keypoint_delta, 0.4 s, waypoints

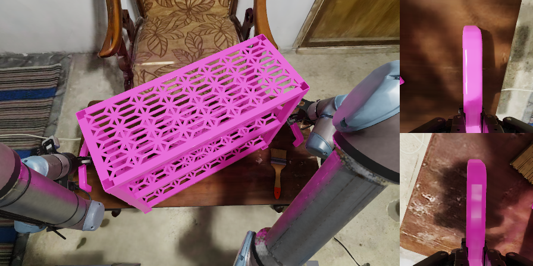R 367 862 462, -20 91 37, -88 0 -47, 19. L -436 861 282, -3 91 42, -100 0 -7, 19. Camera 943, 0 91 42, 100 0 0

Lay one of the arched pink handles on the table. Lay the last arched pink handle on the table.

R500502500484500492516500509 L500502501519500501482500498
